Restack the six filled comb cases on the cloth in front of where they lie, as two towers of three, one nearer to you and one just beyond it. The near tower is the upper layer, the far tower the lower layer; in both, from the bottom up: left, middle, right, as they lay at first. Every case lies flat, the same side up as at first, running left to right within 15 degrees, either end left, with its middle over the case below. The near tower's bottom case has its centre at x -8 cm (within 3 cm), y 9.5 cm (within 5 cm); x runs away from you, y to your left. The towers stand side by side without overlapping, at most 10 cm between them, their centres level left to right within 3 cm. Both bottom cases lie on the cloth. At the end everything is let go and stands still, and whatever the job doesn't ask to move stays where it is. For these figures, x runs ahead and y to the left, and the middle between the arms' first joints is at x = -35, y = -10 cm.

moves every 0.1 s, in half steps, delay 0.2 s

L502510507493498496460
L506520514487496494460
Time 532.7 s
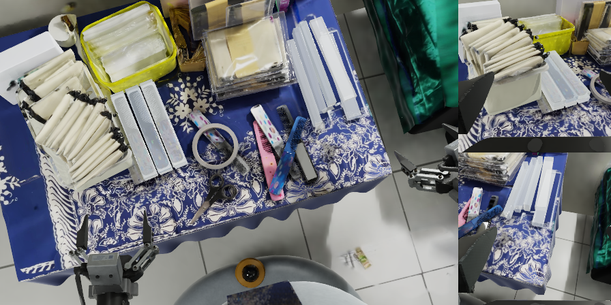C579 R580743306460561568587503549099e614693164 L451746275494530595600498507099e465690121

L508524528484494491460e462542520
L511530533478494489463e453556529
L515532538476496490475
L513530540477494493486
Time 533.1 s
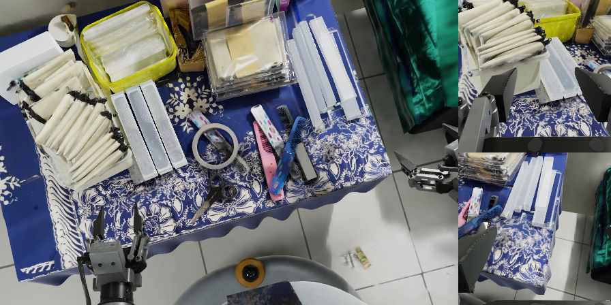C579 R580743306460561568587503549099e614693164 L452753278493544590599493511047e463697125

L510530541476492495500
L510532541475490494500e483590574
L512530543476488497500e481592588
L512534543474490502500
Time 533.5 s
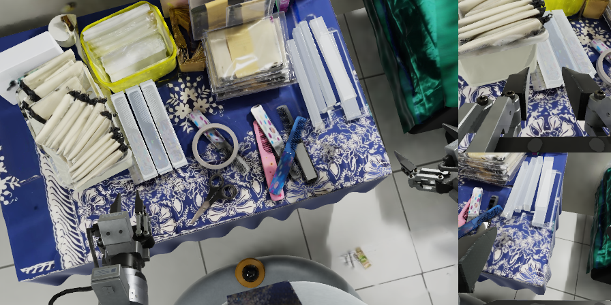C579 R580743306460561568587503549099e614693164 L454761284490561579598491520034e458713137

L514538544472488502500
L504546541466488508500e304552693
L502534528475494507500e375528646
L498528527478494510500e439526621
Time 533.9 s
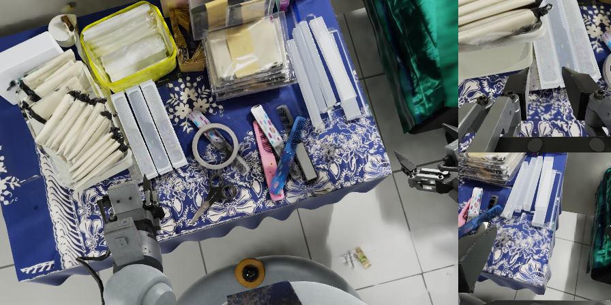C579 R580743306460561568587503549099e614693164 L457768292484574566595494529034e440726159

L500528527481490509500
L508524530484492503500
L502518520489494503500e491512564
L497512516492494504500e489506555
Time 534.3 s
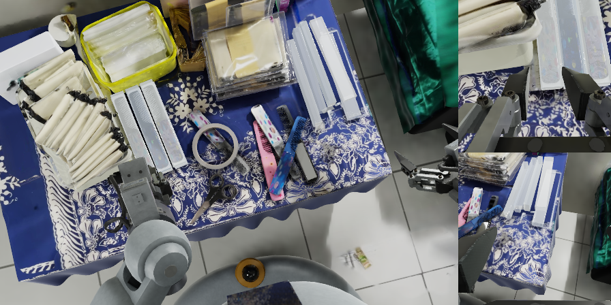C579 R580743306460561568587503549099e614693164 L457773296478582553594503535034e429732181

L500512513492494504500
L502512513491494501500
L503512511493496502500e519512527
L497512510e493498523
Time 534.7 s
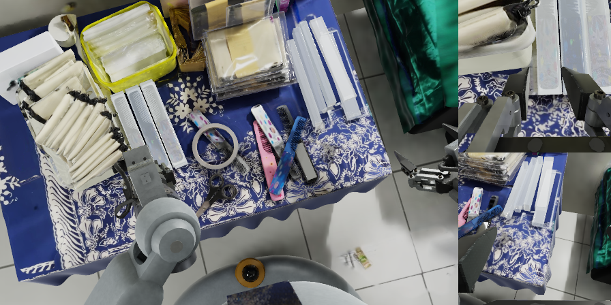C579 R580743306460561568587503549099e614693164 L458775299474584547592507538034e429734191

L498514506
L497512503
L499506502e474488515
Le474490515
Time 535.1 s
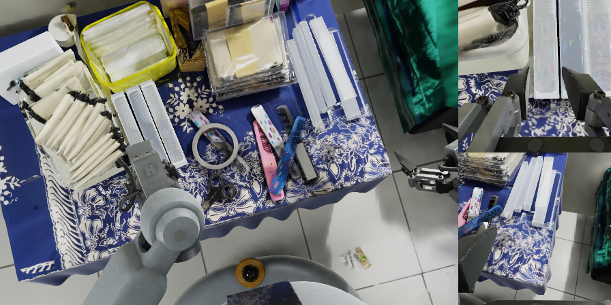C579 R580743306460561568587503549099e614693164 L457778300473585546592508539034e429734194

L495498503
hold
hold
L496504499
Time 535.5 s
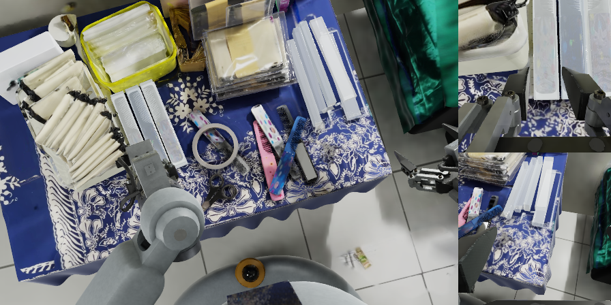C579 R580743306460561568587503549099e614693164 L457778300473584546592509539034e425732196

L495508496
L495512496e459478517
L497514497e452474525
L495504503
L500502500
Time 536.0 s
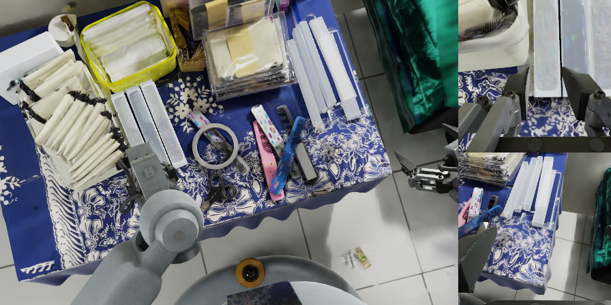C579 R580743306460561568587503549099e614693164 L456780300472584546591508540034e422731197

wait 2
L500502500
L499504502
L499506502e476486518
L500508500e471482520
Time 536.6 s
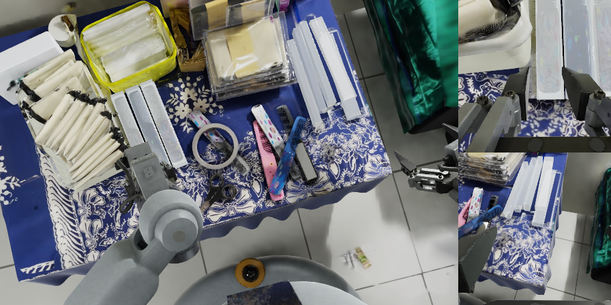C579 R580743306460561568587503549099e614693164 L456780300473585546592508539034e419729199

L496508501
L498510499
L496506499
L497506497e487492507
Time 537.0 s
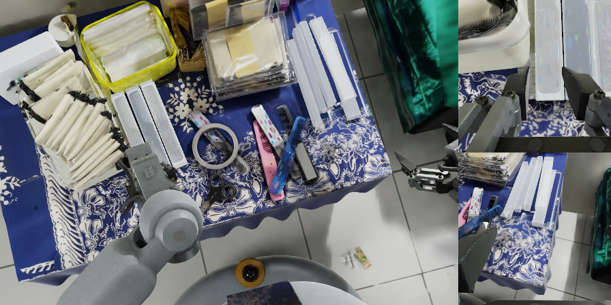C579 R580743306460561568587503549099e614693164 L456781300473584546592508539034e416727201

L497506497e489492507
L497504497
hold
hold
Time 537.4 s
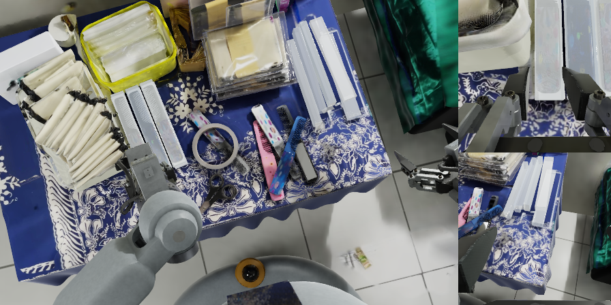C579 R580743306460561568587503549099e614693164 L456782300473584546592508539034e415726201

L499506502500500500494
L499512502500500500494
L499510502
L500506500e491494510
Le491494510
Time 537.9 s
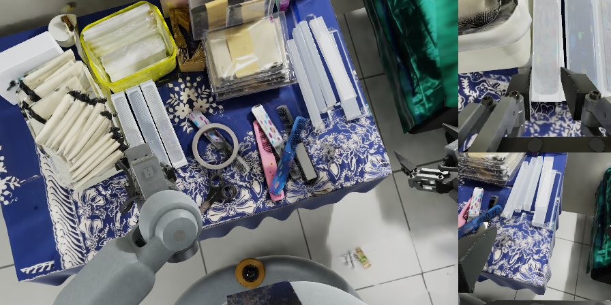C579 R580743306460561568587503549099e614693164 L456784300472584546592509539028e414726202

L500500500500500500472
L502500501500500500472
L502500501498500499474
L500500500498500499474
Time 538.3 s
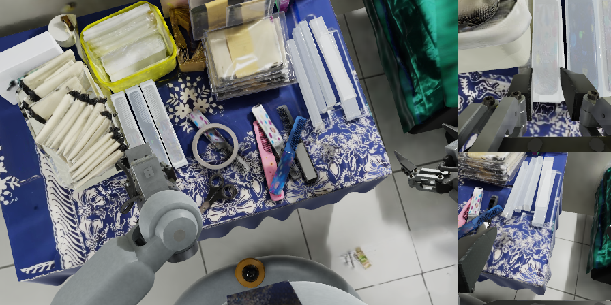C579 R580743306460561568587503549099e614693164 L456784300472584546592509539027e414725203

L500500500500500500474
hold
hold
hold
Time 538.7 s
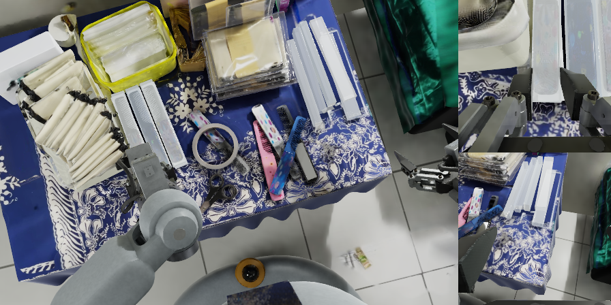C579 R580743306460561568587503549099e614693164 L456784300473585546592509539027e414725203

L501486496
L502474494
L506464494503504499490
L511462491503506499490
L513472479501516498490e468474488
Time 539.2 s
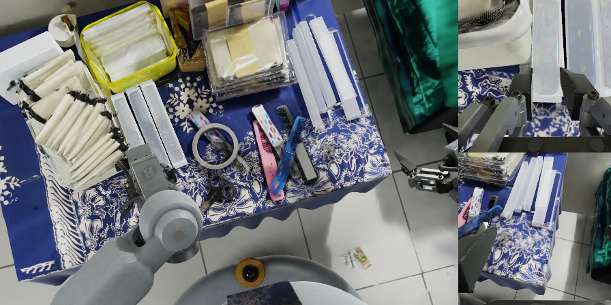C579 R580743306460561568587503549099e614693164 L456780299473585546592509538027e412724202

L514484469501526498490e443452482
L503488463503536499490
L507492458501540498490
L500494454501540498490
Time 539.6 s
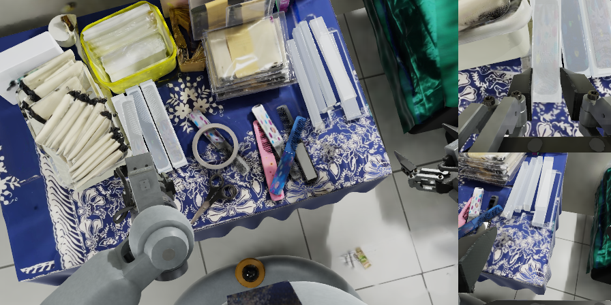C579 R580743306460561568587503549099e614693164 L458777293483585550597507522027e403715198

L500496454501542498490e425392471
L490496453500540500490e431380474
L486494458501540498490
L480496458499540497490
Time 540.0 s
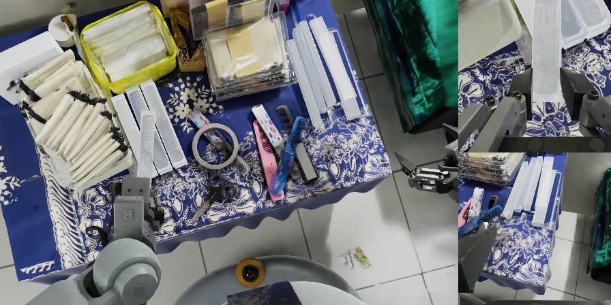C579 R580743306460561568587503549099e614693164 L457777284499585553600506493027e390695190

L471498458499540497490
L469498459501540498490
L462500459500538500490
L459502462498538499490
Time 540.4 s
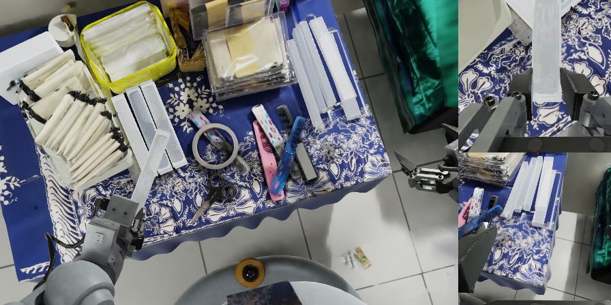C579 R580743306460561568587503549099e614693164 L452776275517585551593504463027e382673184

L456502465498538499490
L451502468499538502490
L453502469499538502490
L454502473498538499490
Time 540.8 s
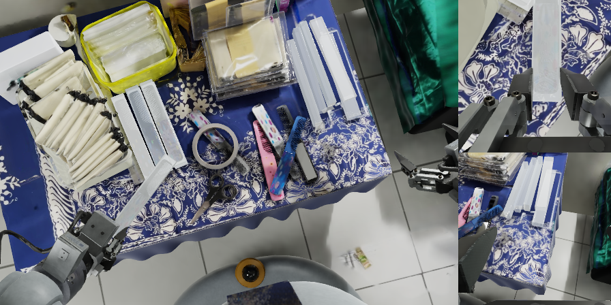C579 R580743306460561568587503549099e614693164 L445776268531585543579502438027e381657179

L454500479498538499490
L455502484499538502490
L460506486500538500490
L469512491500538500490
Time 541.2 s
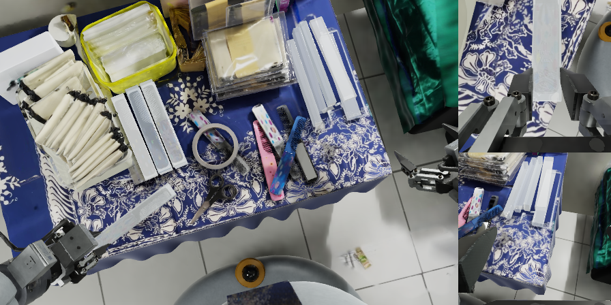C579 R580743306460561568587503549099e614693164 L437776261543585530557500418027e381652178

L475518494500538500490
L485524502500528500490
L488530505499516502490
L496526505500512500490
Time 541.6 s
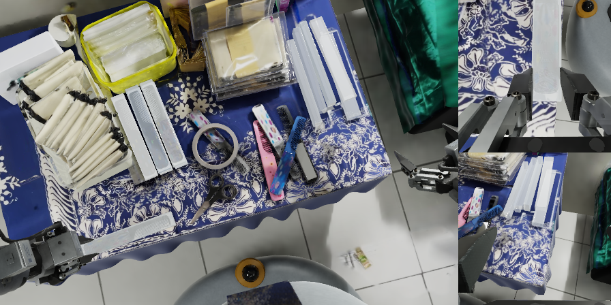C579 R580743306460561568587503549099e614693164 L433780259550585517534499406027e381656179

L498514506500506500490
L496512505
L499512504
L501514503
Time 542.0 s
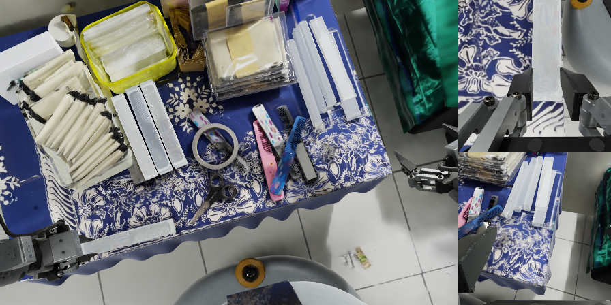C579 R580743306460561568587503549099e614693164 L433784259550585514529499404027e381662181

L500516500
L500514500
L500512500
L502510501
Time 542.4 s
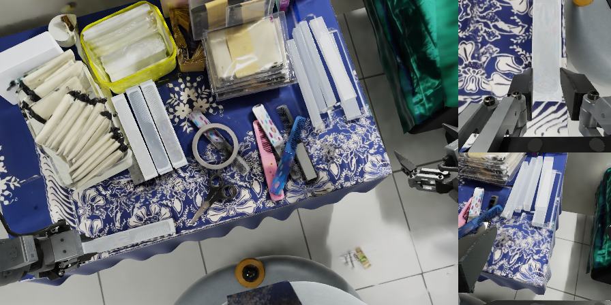C579 R580743306460561568587503549099e614693164 L432786259550585515529499404027e381663182

L502508501
hold
hold
hold
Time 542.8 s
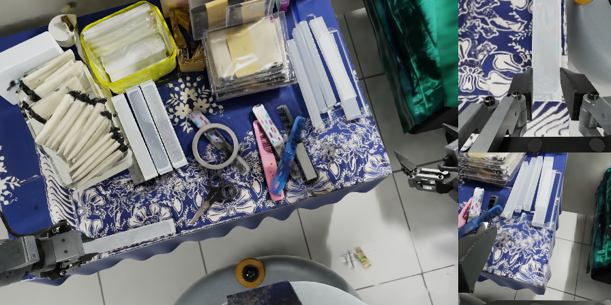C579 R580743306460561568587503549099e614693164 L432788259550585515529499404027e381664182

hold
L502500501503500499514
L500500500500500500509
L499500497500500500507
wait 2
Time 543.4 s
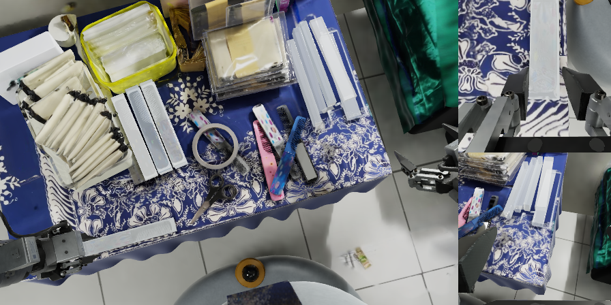C579 R580743306460561568587503549099e614693164 L433788259551585515529499404035e381664182

hold
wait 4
L500486500
L500472500
L501466503500492500500
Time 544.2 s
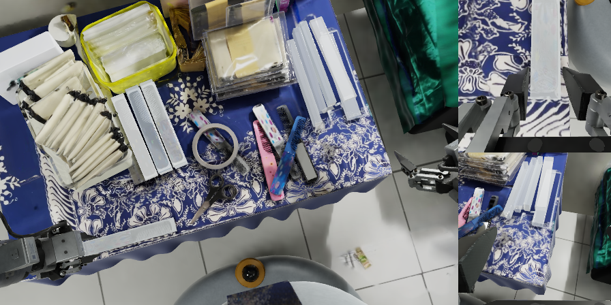C579 R580743306460561568587503549099e614693164 L433787259551585515530500404035e381663181

L505466506500484500500
L512470508500474500500
L520472510500468500500
L532474510500466500500
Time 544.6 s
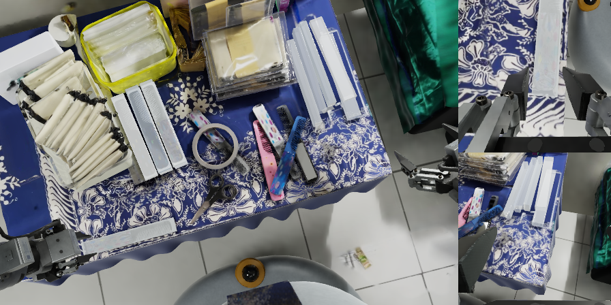C579 R580743306460561568587503549099e614693164 L432781261548585522541500409035e381657180

L540474514501464498500
L547484519499464497500
L548494521499464497500
L556496528501464498500
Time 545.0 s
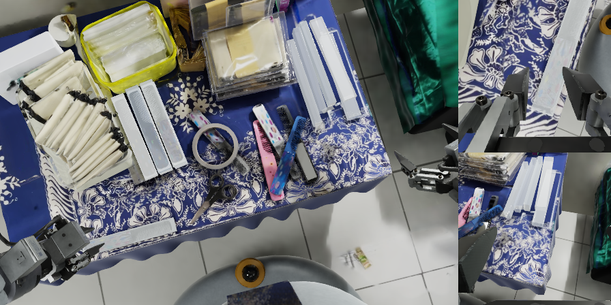C579 R580743306460561568587503549099e614693164 L437777264540585534565500424035e381653178

L558498529501464498500
L561496532499466497500
L557496532499466497500
L555494540501464498500
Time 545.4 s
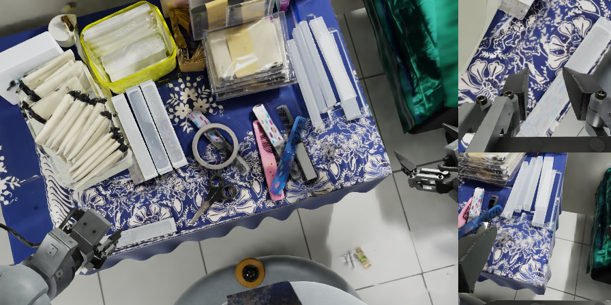C579 R580743306460561568587503549099e614693164 L446777271529586543583500445035e381662181

L554494542501464498500
L552494543503466499500
L547496544503464499500
L541498544501464498500
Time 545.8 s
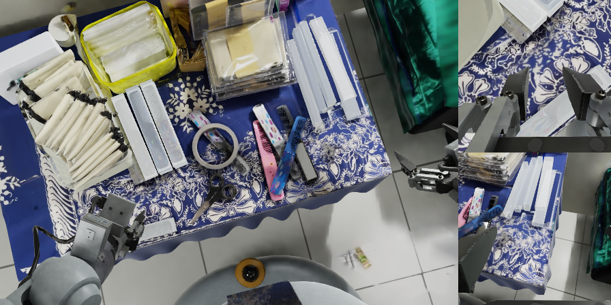C579 R580743306460561568587503549099e614693164 L456777279516585550595500469035e384679186

L538498547501464498500
L524500551501462498500
L520504550501462498500
L509504551500462500500
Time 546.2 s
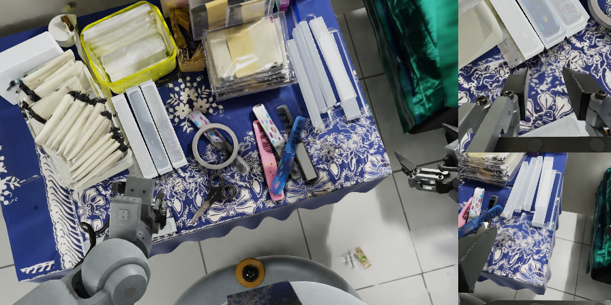C579 R580743306460561568587503549099e614693164 L463777288503585552600499496035e392700194

L507506550500464500500e551564560
L500502534502478501500e524526545
L497502529502482501500
L496504528500478500500
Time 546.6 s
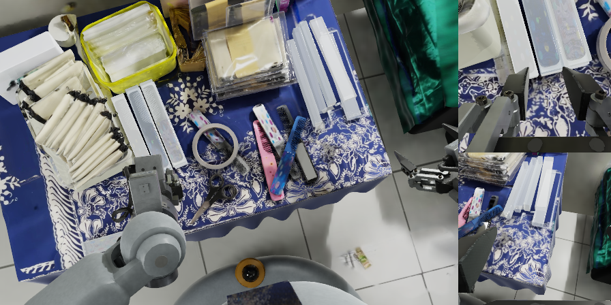C579 R580743306460561568587503549099e614693164 L465777297490585552598499519035e402715203

L498502533500478500500
L495502524500486500500
L496500520500488500500
L495500517500488500500
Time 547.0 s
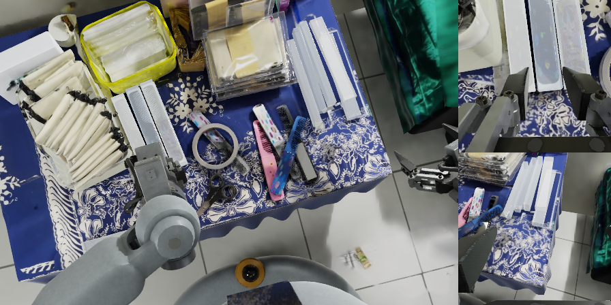C579 R580743306460561568587503549099e614693164 L464778301484585550595500532035e407720208

L498498520501488498500
L496500513500492500500
L496504511
L498510508
